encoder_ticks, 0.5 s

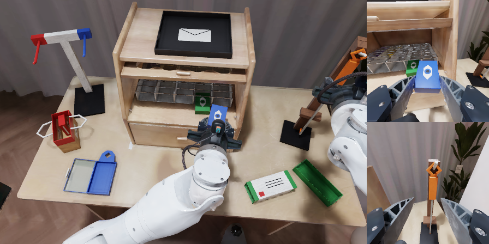R joints -57 -1 55 -118 101 11 -48, 537 -436 368, 90 -31 -30, -32 -95 0, 59. L joints 66 -92 -33 -103 -42 39 66, 483 -119 233, 91 -15 -38, -18 -98 -3, 50. Camera 83 -40 821, 56 3 -83, 5 -100 0
1403,2032,2676,710,3198,2176,1500,59,2801,1002,1668,882,1567,2495,2797,50

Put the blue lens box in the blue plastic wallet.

1400,1966,2663,610,3175,2190,1396,59,2875,1147,1694,738,1608,2462,2807,39
